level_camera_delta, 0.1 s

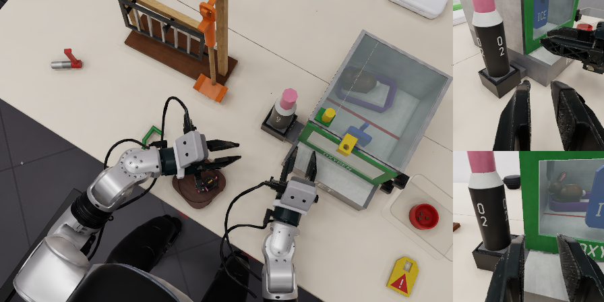R 144 763 178, 30 0 95, 95 2 -30, 28. L 13 747 179, 96 20 19, 20 1 -98, 18. Camera 849, 0 97 24, 100 0 0

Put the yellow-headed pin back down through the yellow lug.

R483463478500511499505 L500500500500500500501
